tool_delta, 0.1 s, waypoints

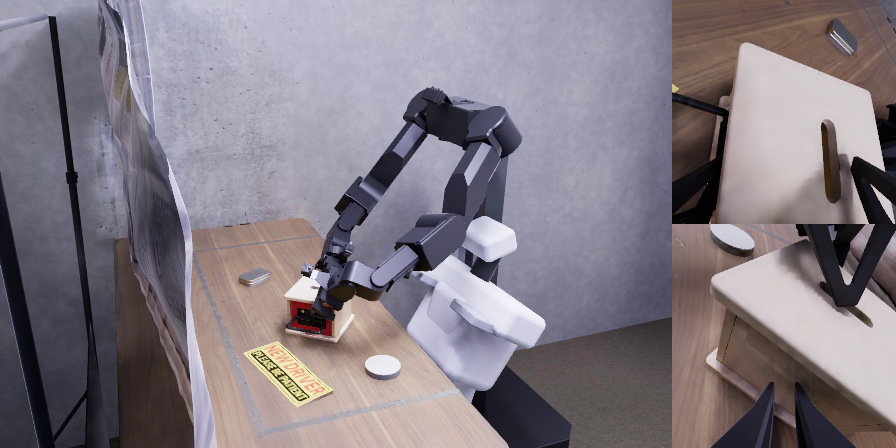R -14 773 1567, -11 45 -89, -89 -44 -11, 15. L -42 742 1457, -50 64 59, 29 -52 80, 99. Camera 841, 0 34 94, 100 0 0

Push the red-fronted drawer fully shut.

R501498499500500500501 L517494483502499498499
